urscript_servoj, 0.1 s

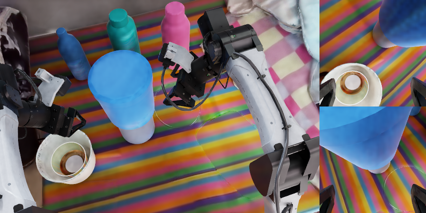R joints 20 121 130 -81 -41 -50, 390 26 261, 0 70 -71, 97 -17 -17, 93. L joints 25 90 93 -80 26 41, 312 294 245, 36 -31 -88, -36 -91 18, 91. Camera 1 0 880, 47 8 -88, 3 -100 -7
servoj([0.3443, 2.1171, 2.2720, -1.4057, -0.7222, -0.8675]) # right
rq_move(12) # right
servoj([0.4337, 1.5647, 1.6195, -1.4041, 0.4521, 0.7196]) # left
rq_move(19) # left

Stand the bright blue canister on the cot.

servoj([0.3541, 2.1046, 2.2503, -1.3567, -0.7615, -0.9222]) # right
rq_move(14) # right
servoj([0.4605, 1.5947, 1.6352, -1.4105, 0.6262, 0.9897]) # left
rq_move(7) # left
